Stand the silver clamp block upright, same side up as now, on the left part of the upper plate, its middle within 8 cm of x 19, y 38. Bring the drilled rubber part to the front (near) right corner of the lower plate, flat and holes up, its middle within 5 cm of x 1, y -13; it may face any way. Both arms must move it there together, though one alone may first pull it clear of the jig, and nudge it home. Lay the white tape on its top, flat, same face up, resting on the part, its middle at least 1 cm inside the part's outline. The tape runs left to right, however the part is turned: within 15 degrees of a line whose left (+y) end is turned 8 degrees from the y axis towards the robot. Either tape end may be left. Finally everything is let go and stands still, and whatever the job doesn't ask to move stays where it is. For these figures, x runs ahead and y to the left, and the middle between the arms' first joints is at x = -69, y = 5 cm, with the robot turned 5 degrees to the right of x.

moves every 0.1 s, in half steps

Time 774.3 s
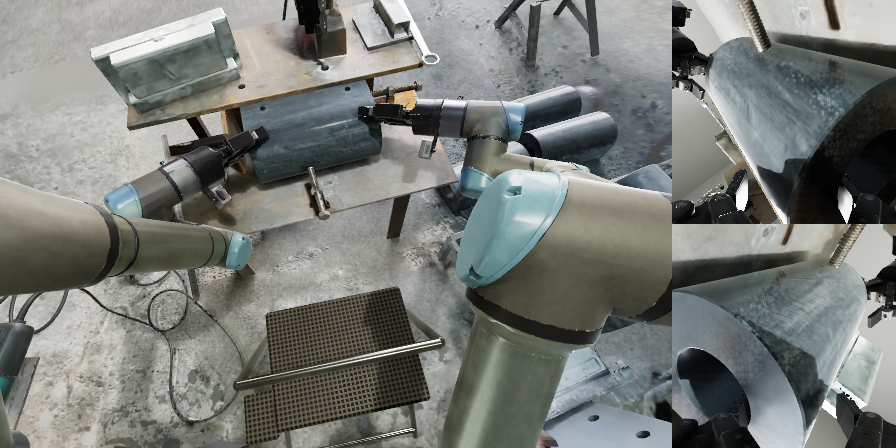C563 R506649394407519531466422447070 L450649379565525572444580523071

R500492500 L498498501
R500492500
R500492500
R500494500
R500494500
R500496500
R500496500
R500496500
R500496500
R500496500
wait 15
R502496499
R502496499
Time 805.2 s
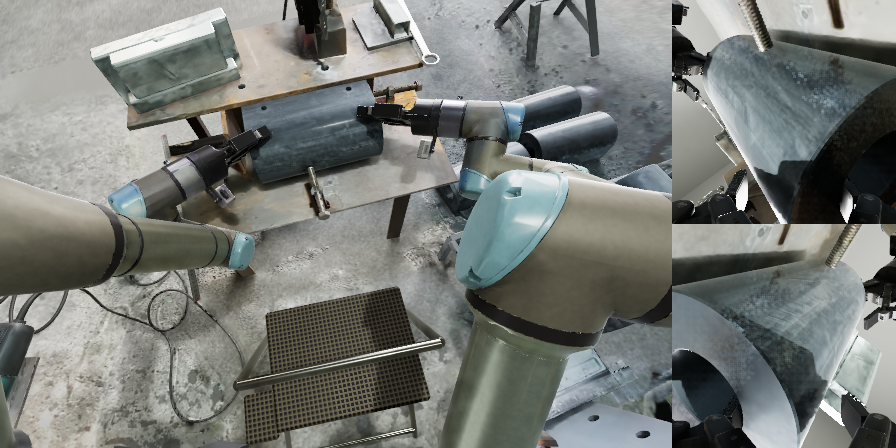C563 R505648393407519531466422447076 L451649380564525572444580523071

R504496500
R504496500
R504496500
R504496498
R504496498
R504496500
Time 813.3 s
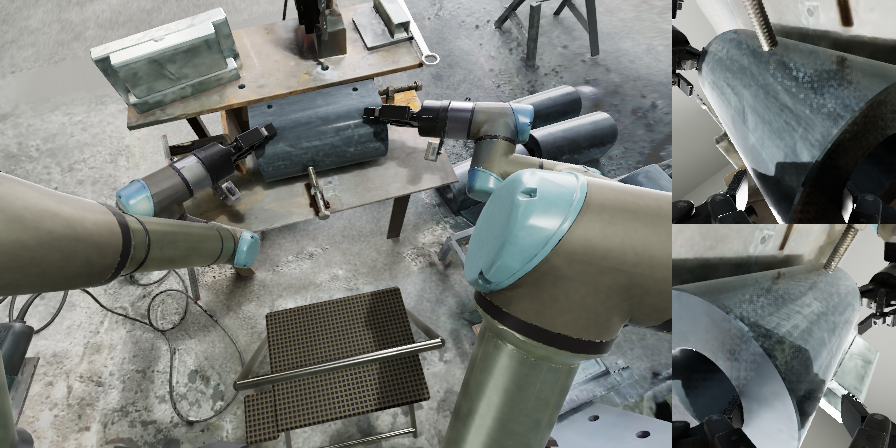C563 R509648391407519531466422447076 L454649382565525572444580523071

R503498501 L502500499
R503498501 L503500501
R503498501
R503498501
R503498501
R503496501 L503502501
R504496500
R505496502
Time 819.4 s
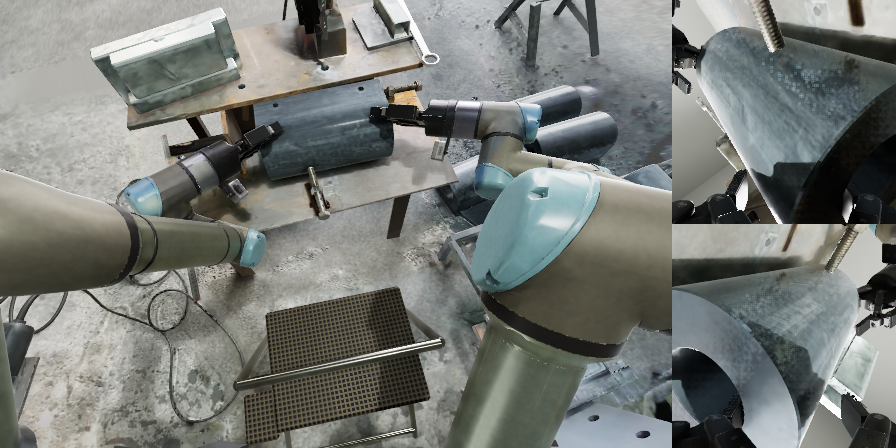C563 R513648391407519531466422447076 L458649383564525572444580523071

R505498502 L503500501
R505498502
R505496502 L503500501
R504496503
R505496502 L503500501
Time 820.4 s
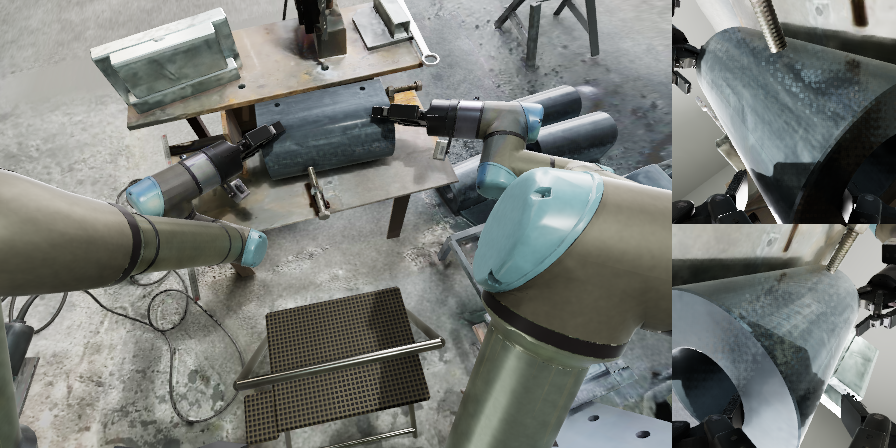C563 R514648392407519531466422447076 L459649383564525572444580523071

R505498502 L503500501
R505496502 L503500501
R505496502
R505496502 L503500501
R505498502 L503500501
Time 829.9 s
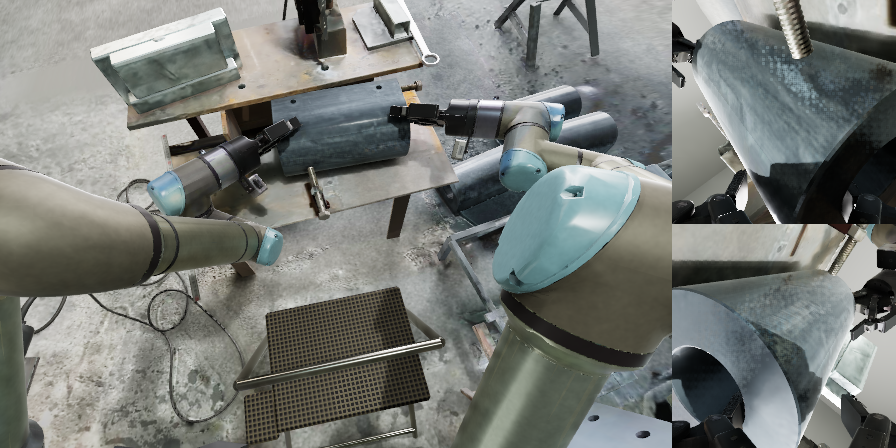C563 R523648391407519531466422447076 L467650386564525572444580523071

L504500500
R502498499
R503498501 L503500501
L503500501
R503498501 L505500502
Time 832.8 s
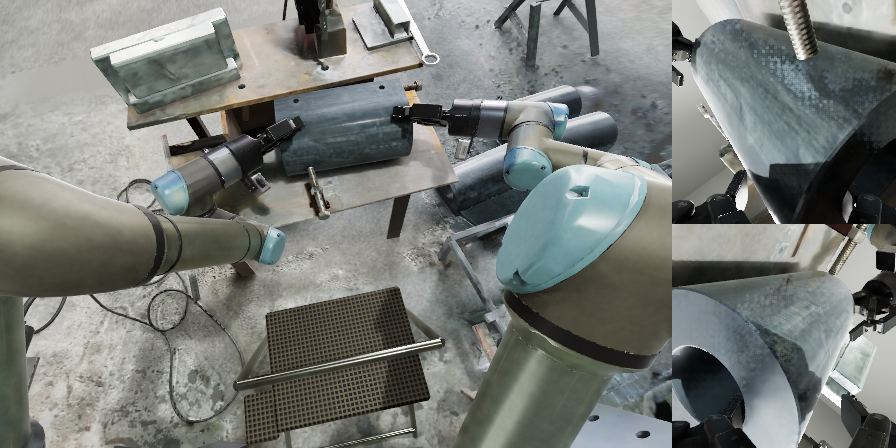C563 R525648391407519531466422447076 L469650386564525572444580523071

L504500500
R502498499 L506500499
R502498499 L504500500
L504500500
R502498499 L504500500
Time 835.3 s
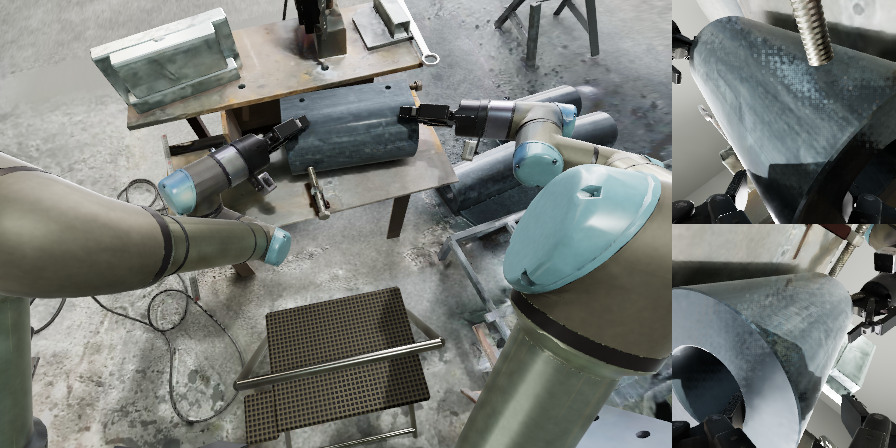C563 R528648391407519532466422447076 L472650387564525572444580523071

hold
R502498499 L503500501
L503500501
R500498500 L503500501
R502500499 L503500501
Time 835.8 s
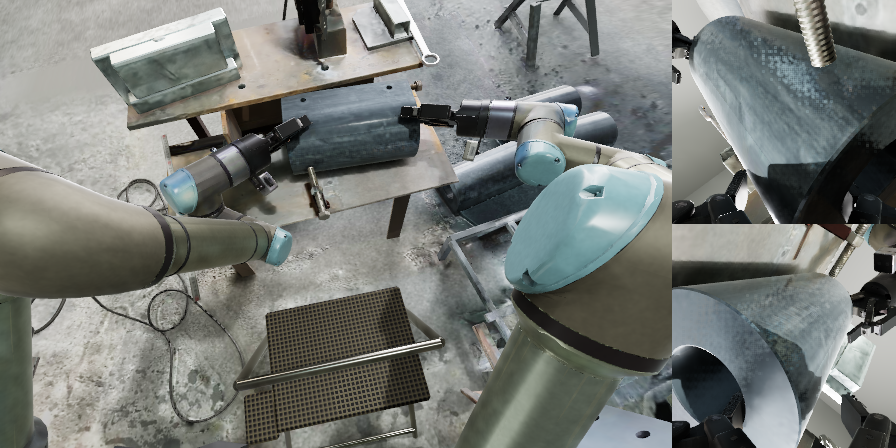C563 R529648391407519532466422447076 L473650387564525572444580523071

L503500501
L503500501
R502498499 L503500501
L504500500
R502500499 L504500500
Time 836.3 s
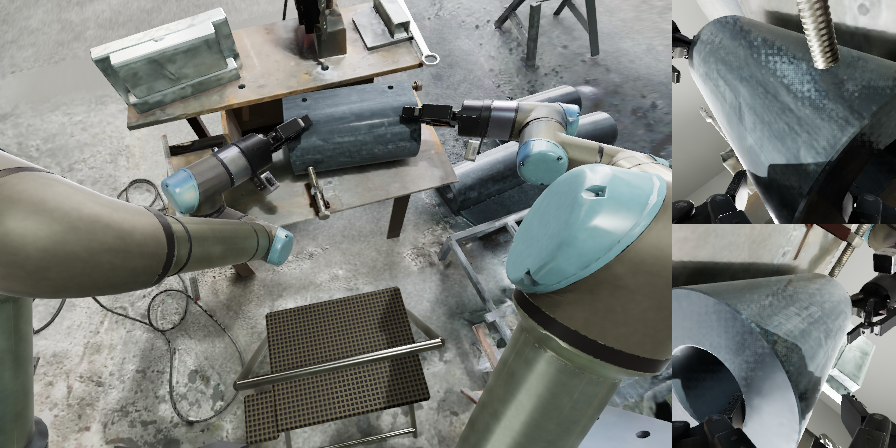C563 R530648390407519532466422447076 L473650387564525572444580523071

hold
R499500498 L503500501
R501500497
L504500503
R501498497 L503500501
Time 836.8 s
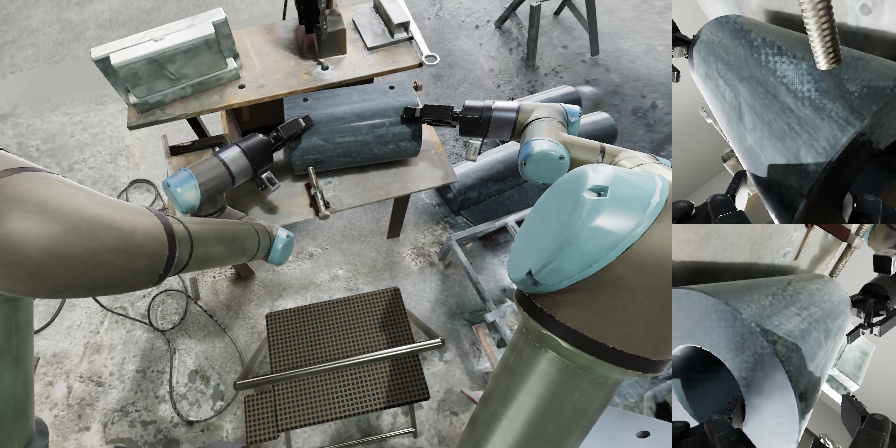C563 R530648390407519532466422447076 L474650387565525572444580523071

R500500500 L503500501
R500500500 L504500500
R500500500
hold
R499500498 L503500501
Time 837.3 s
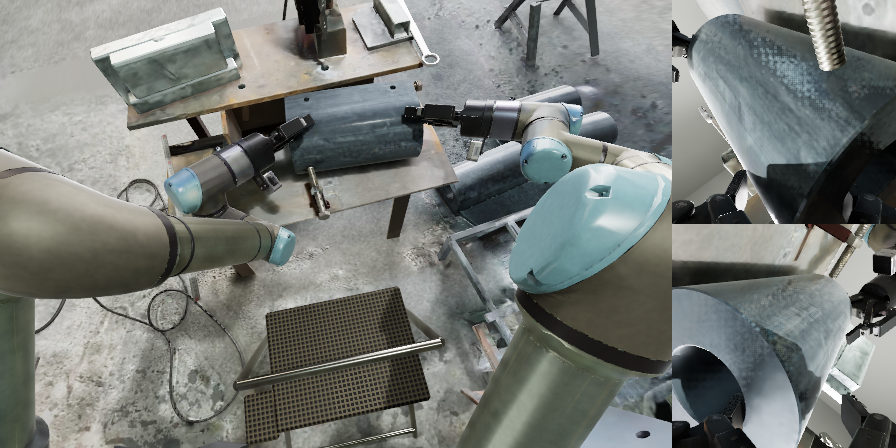C563 R531648390407519532466422447076 L475650388564525572444580523071

R501500497
L504500500
R500500500
R500500500 L503500501
R500500500 L503500501
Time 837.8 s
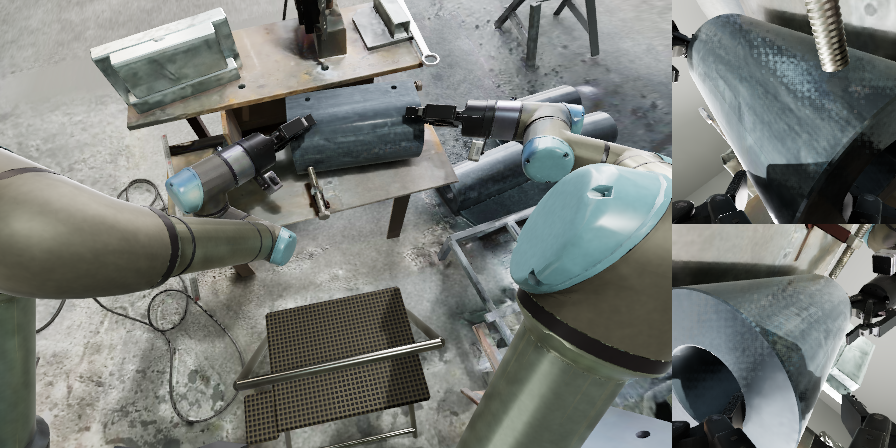C563 R531648390407519532466422447076 L475650388564525572444580523071

R501500497 L504500500
R501500497 L504500500
R502500499
L503500501
R500500500
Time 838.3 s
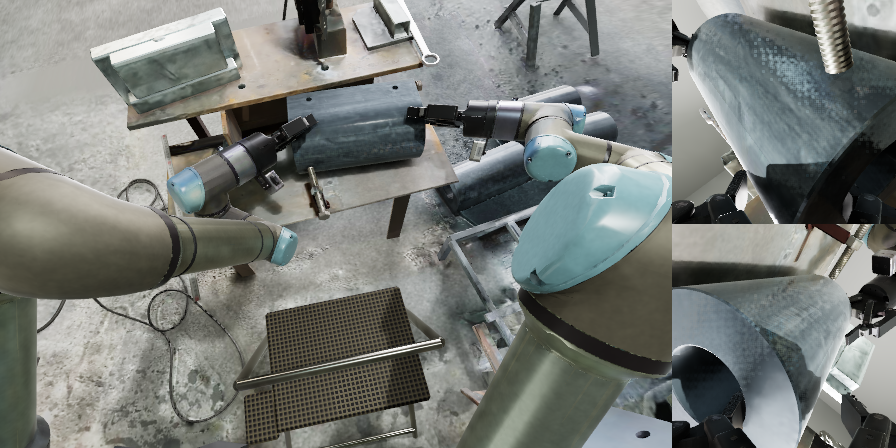C563 R532648390407519532466422447076 L476650388564525572444580523071

L503500501
R499500498 L501500502
L501498502
hold
R499500498
hold
R497500499 L499498503
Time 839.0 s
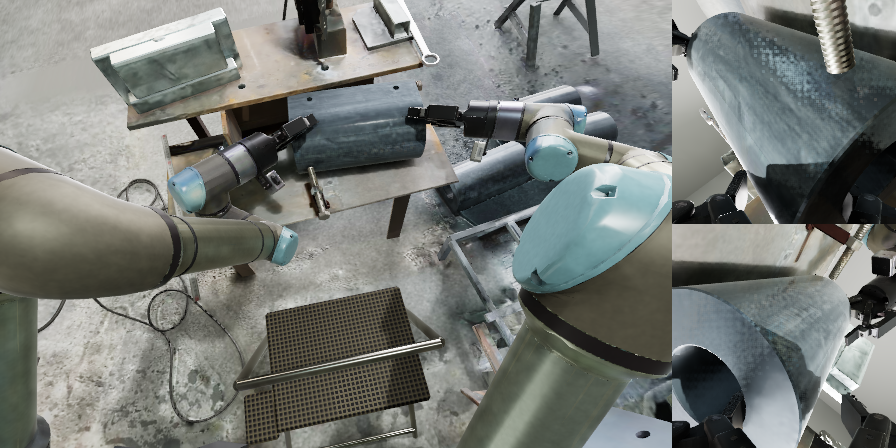C563 R533648390407519532466422447076 L476650388565525572444580523071

hold
R497500499
R496502497
R495502498
R496502497
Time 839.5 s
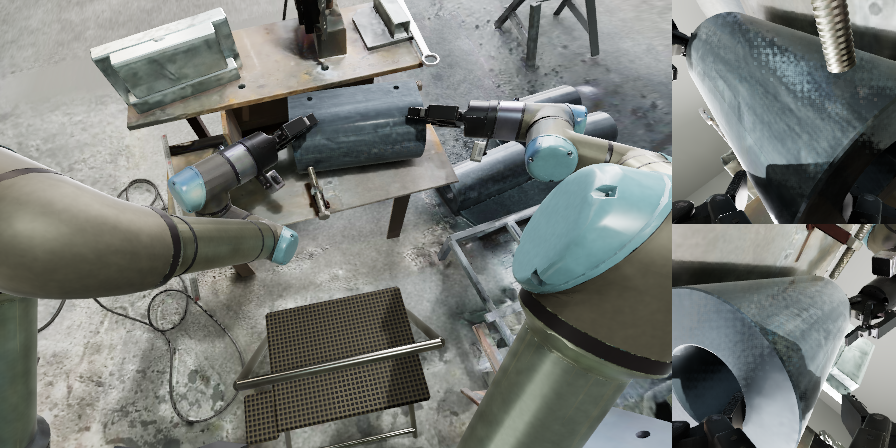C563 R533648390407519532466422447076 L476650388564525572444580523071

R497502499
R496502497
R497502499
R497502499
R497502499
R497502499
R496502500
R497502499
R497502499
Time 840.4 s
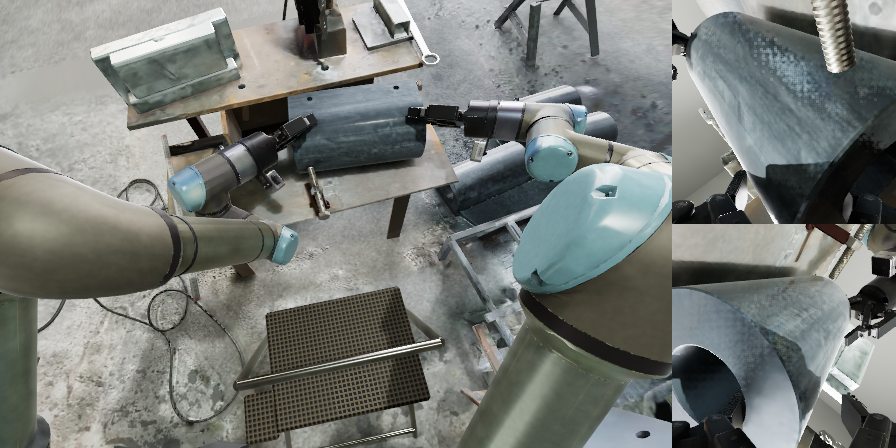C563 R533648390407519532466422447076 L476650388564525572444580523071

R497502499
R497502499
R497502499
R497502499
R497502499
L500498500
L502498499
R499502498
L504500500
R502502499 L506500499
L506500499
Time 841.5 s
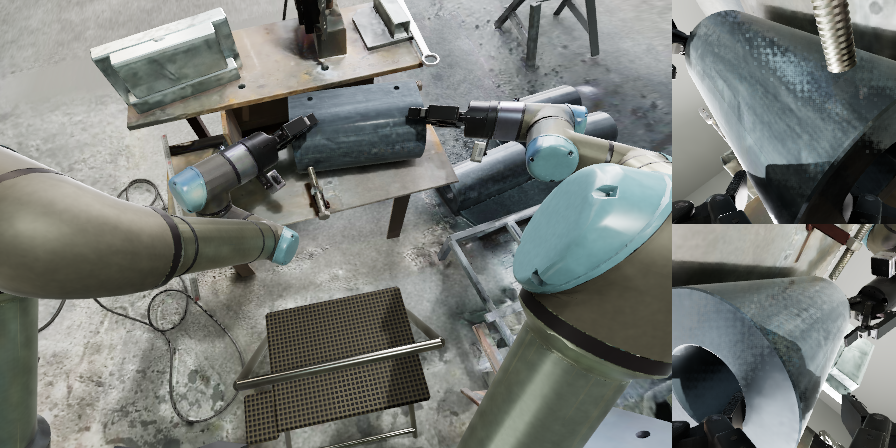C563 R533648390407519532466422447076 L476650388564525572444580522071

R503500501 L506500499
R503500501 L506500499
R504500500 L506500499
L506500499
L504500500
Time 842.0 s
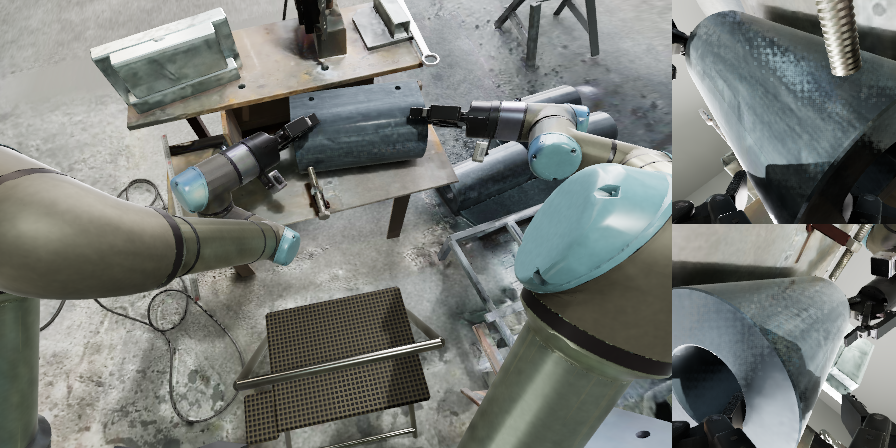C563 R534648390407519531466422447076 L477650388564525572444580523071

R502500499 L504498500
L504498500
R504500498 L506500499
L504498500
R504500500 L506498499
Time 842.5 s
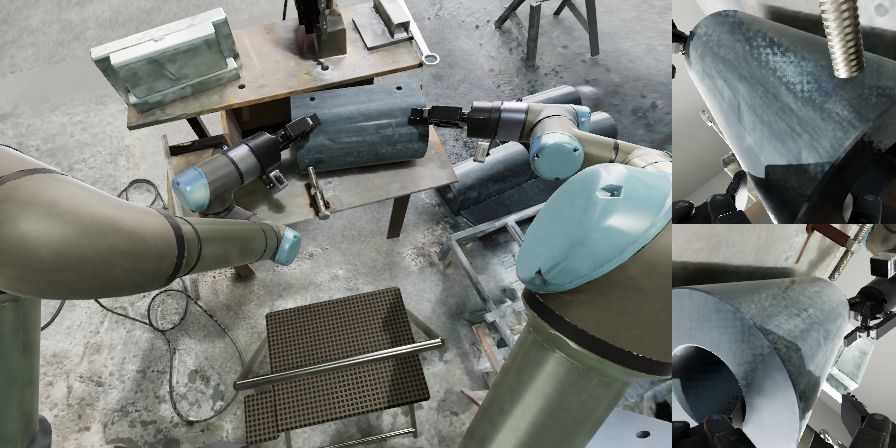C563 R534648389407519531466422447076 L478650388564525572444580522071

L504498500
L504498500
R502500499 L504498500
L504498500
R502500499 L505498502
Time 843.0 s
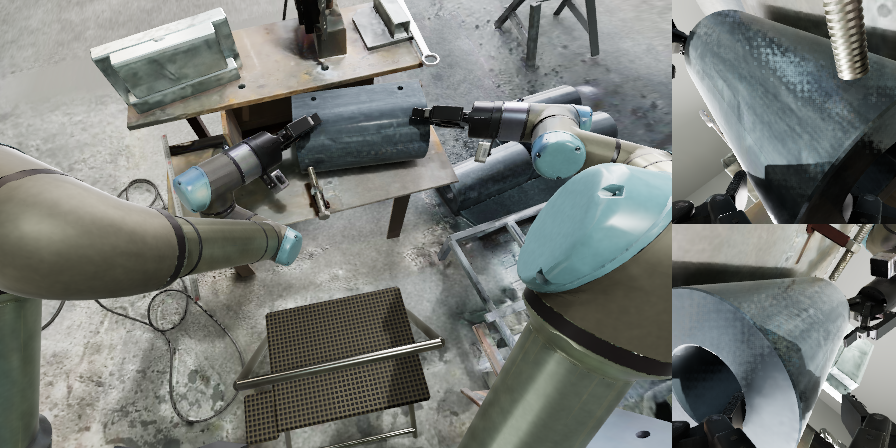C563 R535648389407519532466422447076 L478650388564525572444580522071

R502500499 L505498502
R502500499 L505498502
R502500499 L504498500
R502500499 L504498500
R502500499 L506498499
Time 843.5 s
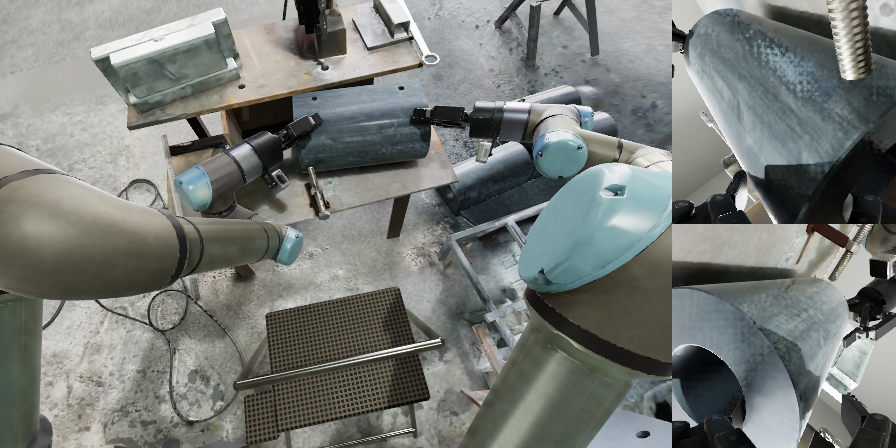C563 R535648389407519532466422447076 L479650389564525572444580522071

R502500499 L506498499
R502500499 L506498499
R502500499 L504498500
R502500499 L504498500
R502500499 L504498500
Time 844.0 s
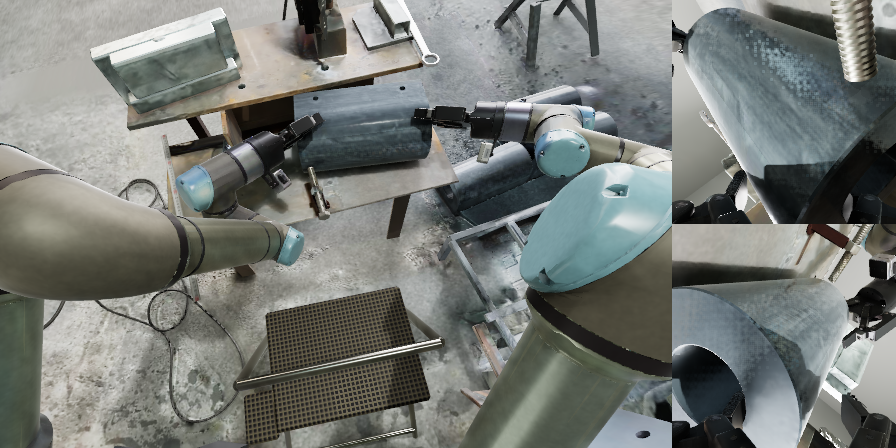C563 R536648389407519532466422447076 L480650389564525572444580522071

R504500498 L506498499
L507498501
R503500501 L506498499
R502500499 L504498500
L504498500
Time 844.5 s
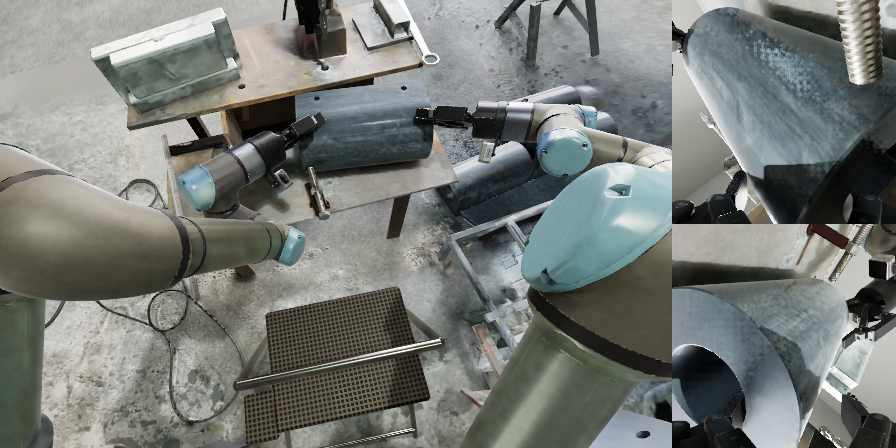C563 R537648389407519532466422447076 L480650389564525572444580522071

R502502499 L504498500
L504498500
R502500499 L504498500
R502500499 L504498500
R502500499 L504498500
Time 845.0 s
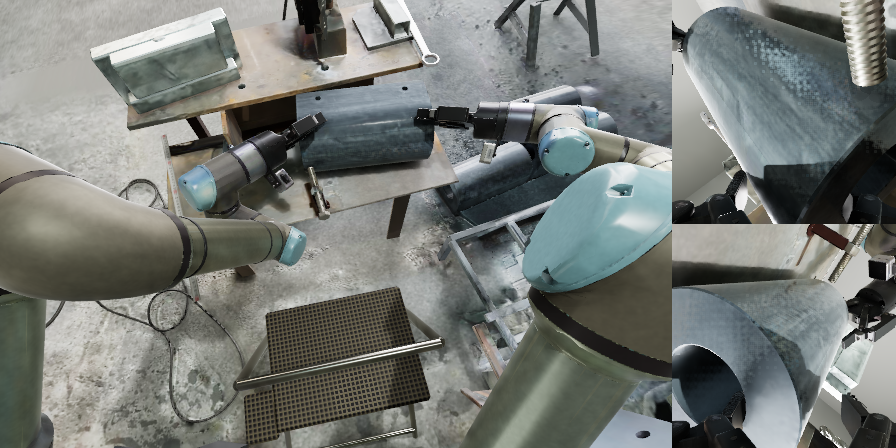C563 R537648389407519532466422447076 L481650389564525572444580522071

R502500499 L504498500
R502500499 L504498500
R502500499 L505498502
R502500499 L505498502
R504500498 L504498500
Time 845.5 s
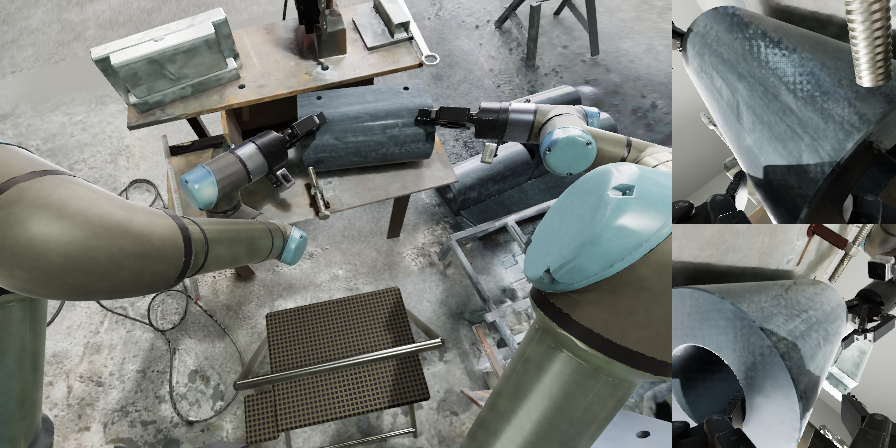C563 R538648388407519532466422447076 L481650389564525572444580522071

L504498500
L504498500
R502500499 L504498500
L504498500
R504500498 L506498499
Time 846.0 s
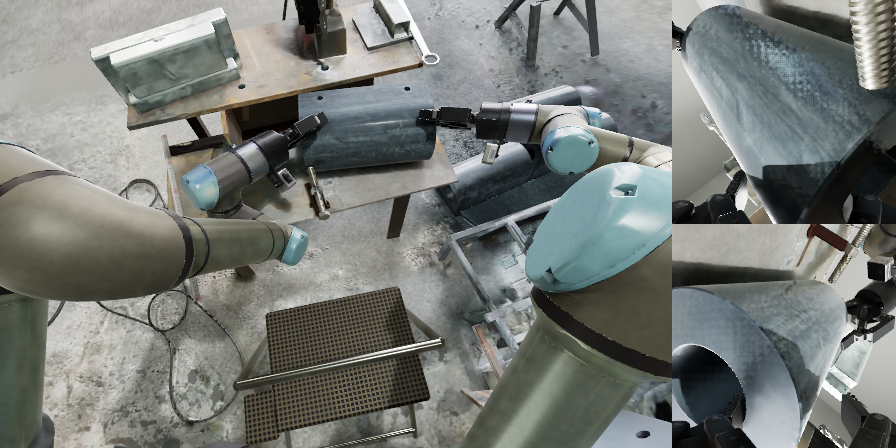C563 R538648388407519532466422447076 L482650389564525572444580522071

L504498500
R504500498 L506498499
L504498500
R502500499 L504498500
R502500499 L504498500
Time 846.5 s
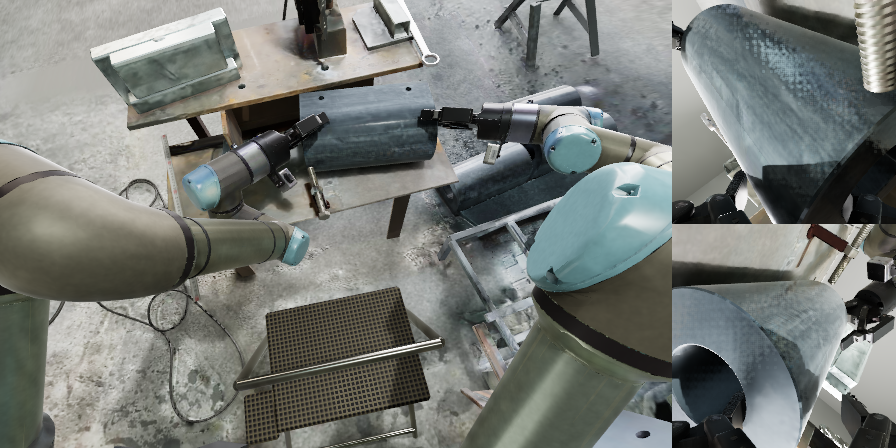C563 R539648388407519532466422447076 L483650389564525572444580522071

L504498500
R502500499 L504498500
R502500499 L504498500
R501500497 L505498502
R501500497 L503498501
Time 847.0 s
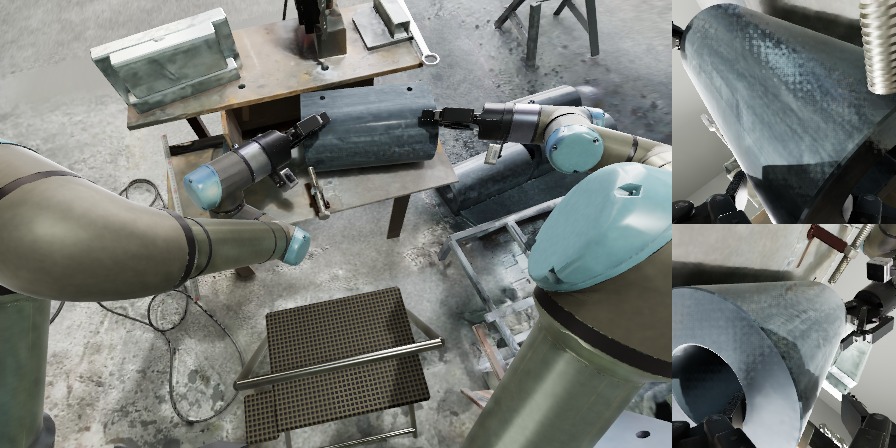C563 R540648388407519532466422447076 L483650389564525572444580522071

L503498501
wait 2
L503498501
L501498502
hold
R496502497
R496502497
R496502497
R496502497
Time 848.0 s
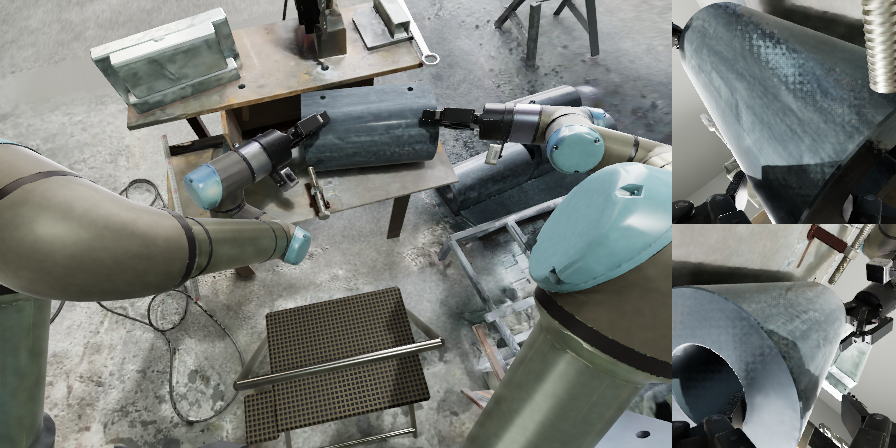C563 R540648387407519532466423447077 L483650390564525572444580522071

R496502497
R497502499
R497502499
R497502499
R497502499
R497502499
R497502499
R497502499
R497502499
R497502499
R497502499
R497502499
R497502499
R497502499
L502498499
L504498498
R499502498 L504498498
L505498497
R502502499 L505498497
L506498499
R502502499 L504498500
R502502499
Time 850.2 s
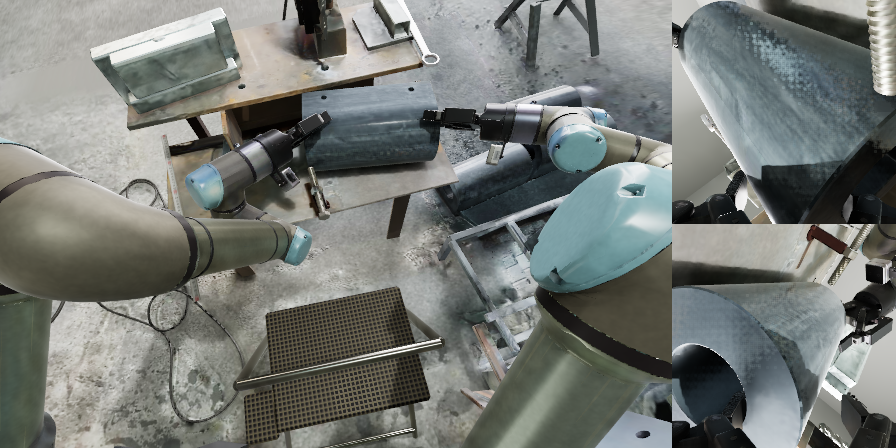C563 R540648387407519532466422447076 L484650390564525572444580522071

R504502498 L502500499
L500500500
R504502498
L501500502
R504500498 L501500502497502499500
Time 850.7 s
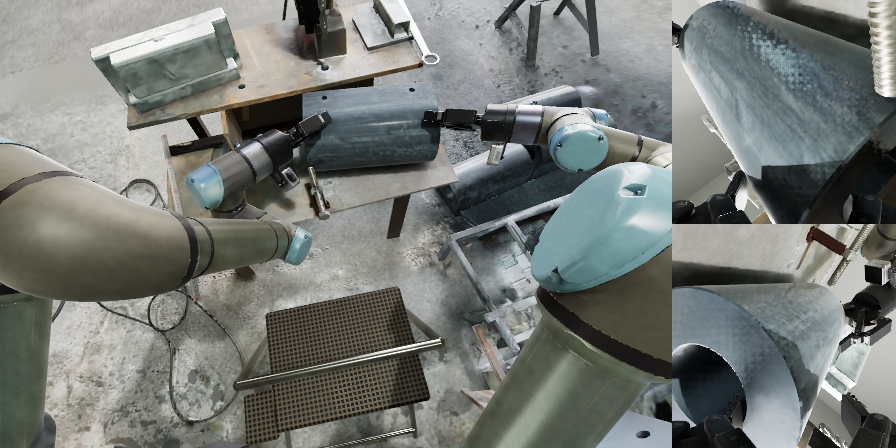C563 R541648387407519531466422447076 L484650390565525572444580523071

R504500498 L503498501
R504500498 L504498500
L506496499
R504500498 L506494499
R504498498 L506494499
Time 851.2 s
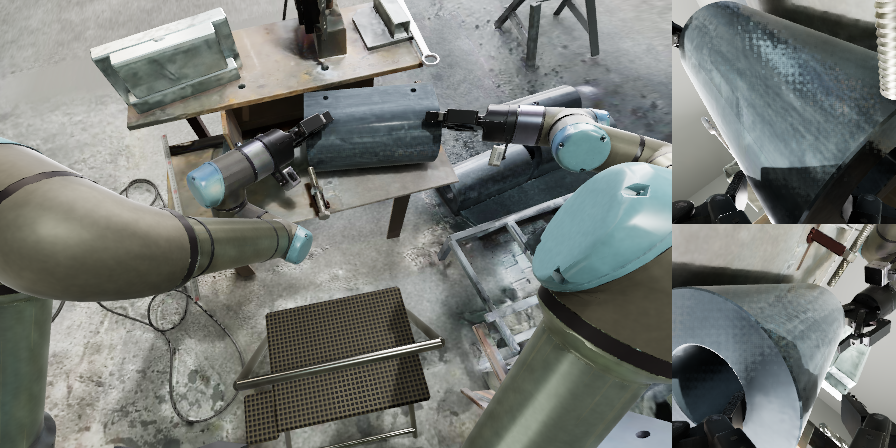C563 R542648387407519531466422447076 L485650390565526571444580522071

L504492498
R502500499 L504492498
R502500499 L502492499
R502500499 L503492501
R502500499 L503492501502502499500
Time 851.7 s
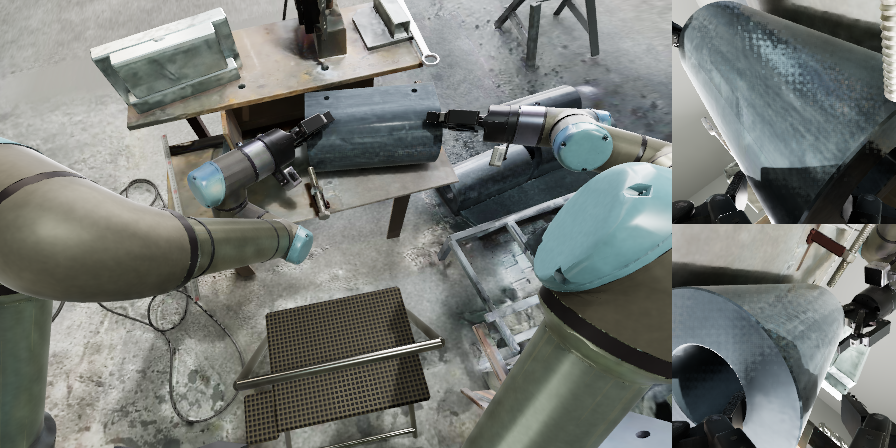C563 R542648386407519532466422447076 L485650390565526571444580522071

R504500498 L504492500500504500500
L504494500
R501500497 L504496498
R501500497 L502496499
L502496499
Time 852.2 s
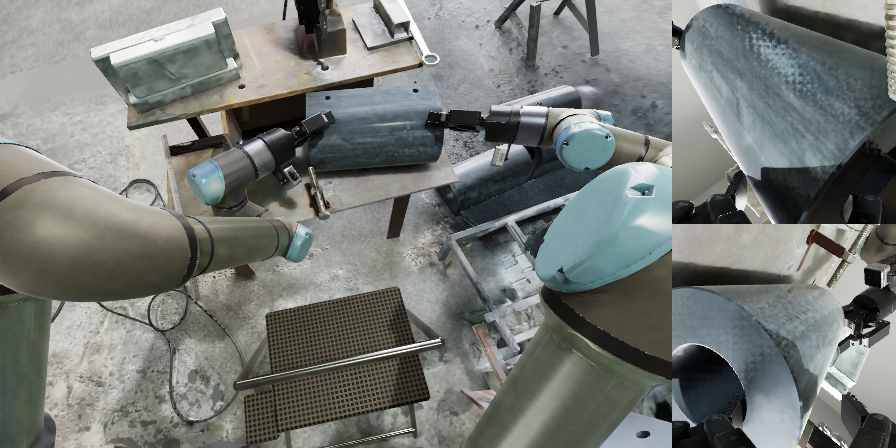C563 R543648386407519532466422447076 L486650390566527570444580522071

R501500497
R503500496 L500498500
R503500496 L501498502
hold
R504500498 L501496502
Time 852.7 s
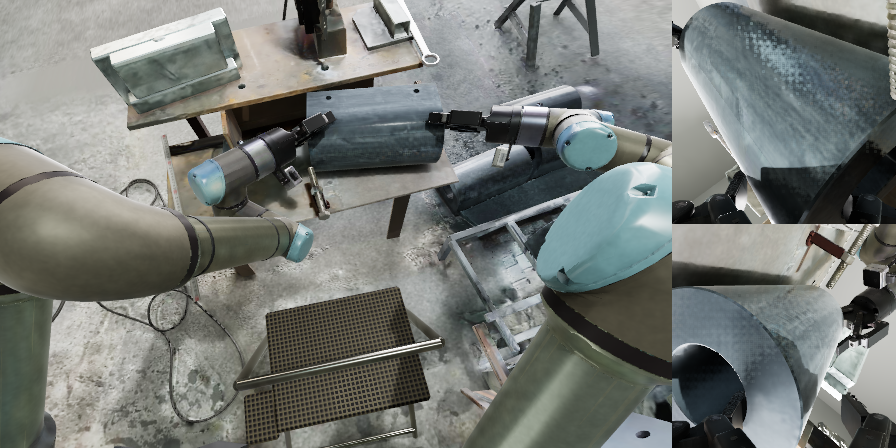C563 R543648386407519531466422447076 L486650390566526570444580523071

L502496499503504501500
R504500498 L504496498
R504500498 L505494497
L504494500
R501500497 L504492500
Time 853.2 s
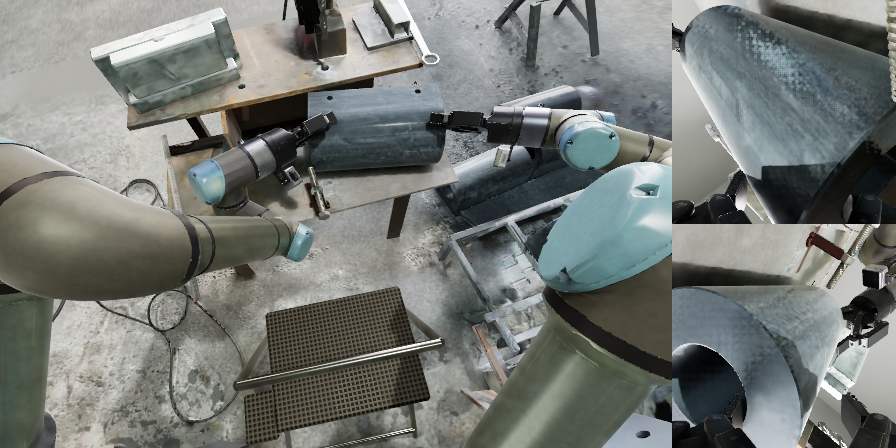C563 R544648385407519532466422447076 L487650389567526569444580524071

R501500497 L503492501
L503492501
R501500497 L503492501
R501500497 L503490501
R503500496 L503492501
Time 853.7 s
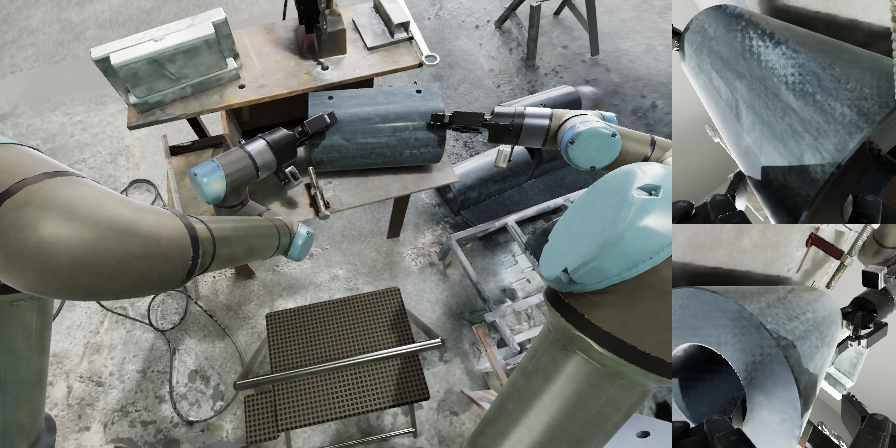C563 R544648385407519532466422447076 L487650389567526569444580524071

R503500496 L504492500
L504494500
R501500497 L504496498
L502496499
R501502497 L502496499
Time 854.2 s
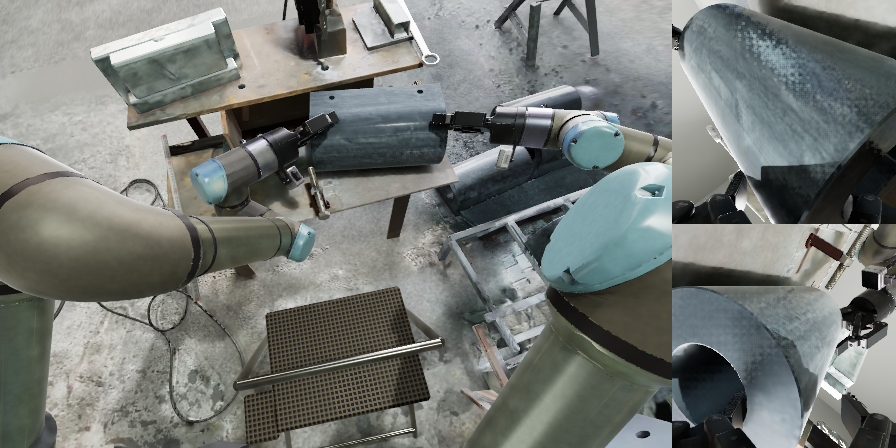C563 R545648385407519532466422447076 L488650389567526569444580524071

R501502497 L500498500
R501502497
R501502497
R503500496 L499498503
R503500496 L500496500500502500500
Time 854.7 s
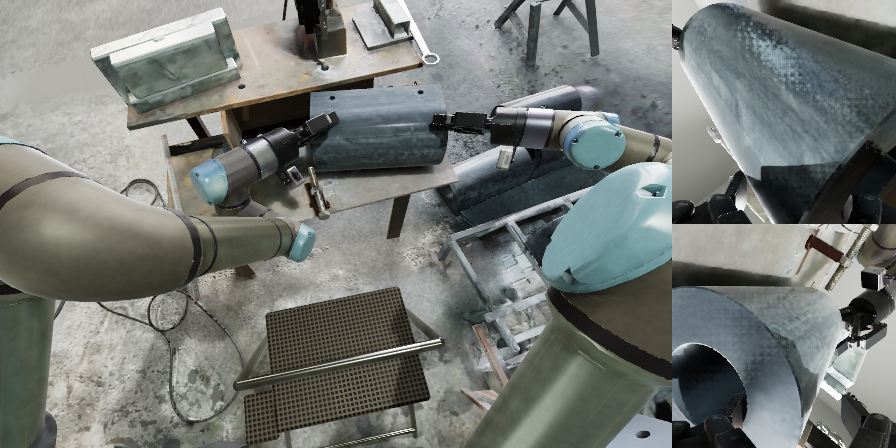C563 R545648384407519532466422447076 L488650389568526569444580524071

R503500496 L502496499499504498500
L501496497
L502496499
R501502497 L502496499
L503496501
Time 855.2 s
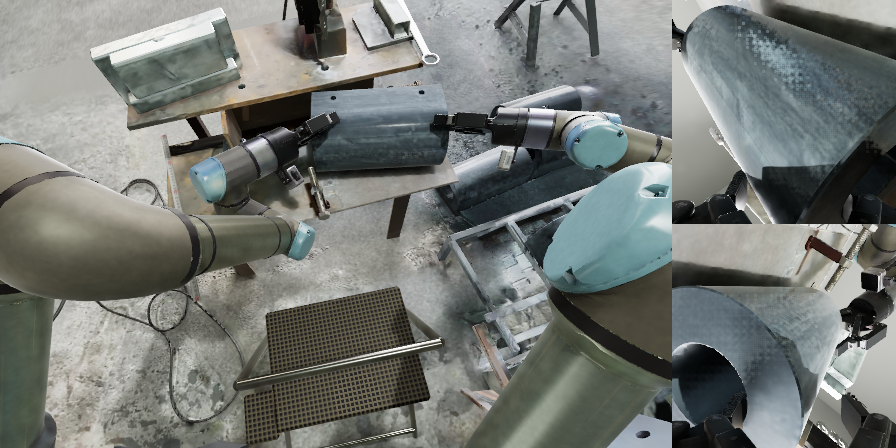C563 R546648384407519532466422447076 L489650389569526568445580525071

R500502496 L504496500
R500500496 L503496501
L502496499
L502496499
L502496499
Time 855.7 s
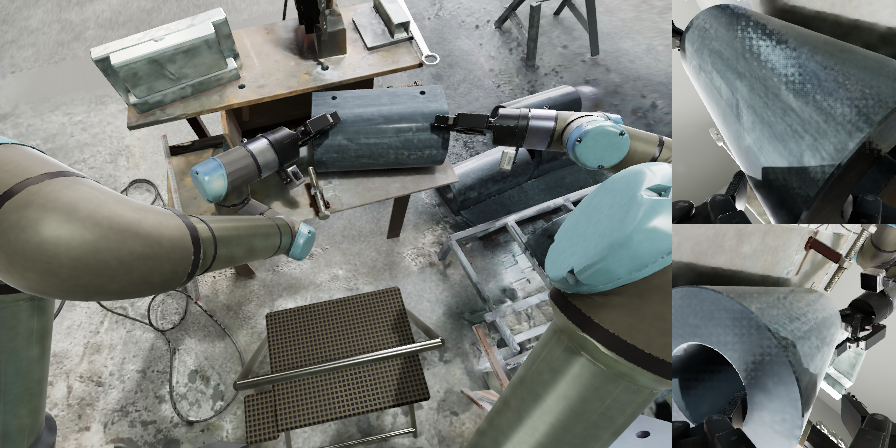C563 R546648383407519532466422447076 L489650389569526568445580524071

L502496499
R498502496 L502496499
R496502497 L500496500
R496502497 L500496500
R496504497 L500496500
R496504497 L500496500
R496504497 L500496500
R495504498 L500496500
R495504498 L500496500
R495504498 L500496500
R496504497 L500496500
